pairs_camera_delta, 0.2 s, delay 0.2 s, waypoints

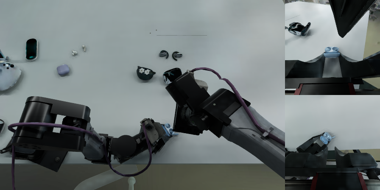R 120 103 623, -5 14 99, 98 18 3, 25. L 83 129 696, 86 -38 33, 50 78 -39, 45. Camera 706, -1 -45 -89

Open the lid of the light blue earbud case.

R: position x=+32 y=-3 z=+8 rotation rx=+10.4 ry=+3.3 rz=-9.6 grip=+1 | L: position x=-7 y=-10 z=-2 rotation rx=+0.7 ry=+5.4 rz=+12.8 grip=-18
